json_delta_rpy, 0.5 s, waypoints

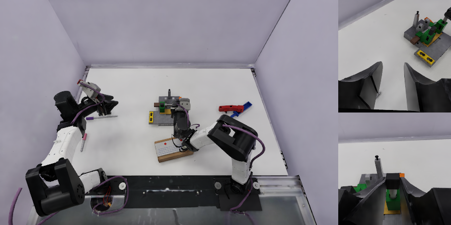R 376 -43 139, 100 -2 7, -2 -100 -5, 20. L 343 262 208, 70 -70 -15, -71 -70 -1, 38. Camera -109 13 853, 51 -1 -86, -1 -100 1

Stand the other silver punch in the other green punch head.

{"right": {"position": {"x": -2.9, "y": -1.6, "z": -23.0}, "rotation": {"roll": -3.4, "pitch": 2.8, "yaw": -0.5}, "grip": 0.00}, "left": {"position": {"x": 0.0, "y": 0.0, "z": -0.2}, "rotation": {"roll": 0.0, "pitch": 0.1, "yaw": 0.0}, "grip": 0.43}}
